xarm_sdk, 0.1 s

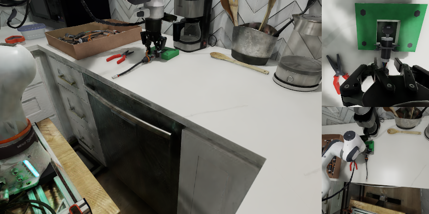R 640 133 30, -1 6 -100, 17 -98 -6, 46. Camera 37 -607 392, 54 61 -58, 75 -67 -2
arm.set_servo_cartesian([640.0, 133.2, 29.7, -176.7, 0.2, 10.0])
arm.set_gripper_position(469)

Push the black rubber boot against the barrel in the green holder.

arm.set_servo_cartesian([600.7, 129.7, 25.3, -179.6, 0.2, 9.1])
arm.set_gripper_position(467)
